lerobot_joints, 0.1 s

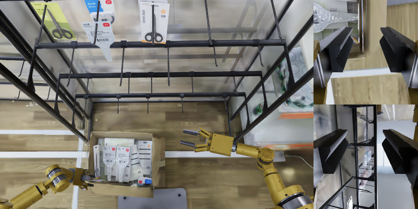R joints -112 63 101 -87 116 66 75, 372 -181 621, 31 93 -20, -95 32 2, 43. L joints 88 70 -48 -85 -26 66 47, 218 324 333, -4 -22 -97, -99 13 1, 34. Camera 68 -50 1909, 35 -1 -94, -5 -100 -1
{"right_j1.pos": -112.4, "right_j2.pos": 63.0, "right_j3.pos": 101.1, "right_j4.pos": -86.5, "right_j5.pos": 115.6, "right_j6.pos": 65.7, "right_j7.pos": 74.6, "right_grip.pos": 48, "left_j1.pos": 88.2, "left_j2.pos": 70.3, "left_j3.pos": -48.4, "left_j4.pos": -85.5, "left_j5.pos": -26.3, "left_j6.pos": 66.4, "left_j7.pos": 47.2, "left_grip.pos": 38}

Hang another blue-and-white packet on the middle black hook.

{"right_j1.pos": -112.4, "right_j2.pos": 63.0, "right_j3.pos": 101.1, "right_j4.pos": -86.5, "right_j5.pos": 115.6, "right_j6.pos": 65.7, "right_j7.pos": 74.6, "right_grip.pos": 49, "left_j1.pos": 87.8, "left_j2.pos": 71.2, "left_j3.pos": -48.0, "left_j4.pos": -83.2, "left_j5.pos": -26.3, "left_j6.pos": 65.0, "left_j7.pos": 47.6, "left_grip.pos": 36}
